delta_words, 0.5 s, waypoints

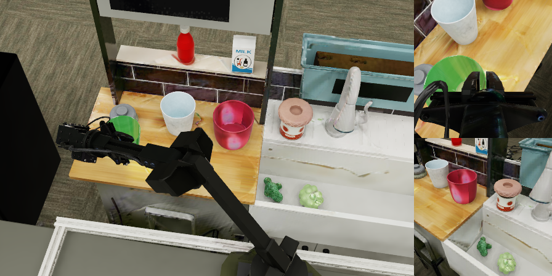R -159 868 597, 56 73 38, 42 14 -89, 8. Camera 1091, 0 82 58, 100 0 0

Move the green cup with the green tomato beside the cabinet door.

R right 1 up 1 away 3 tipleft 1 close 8
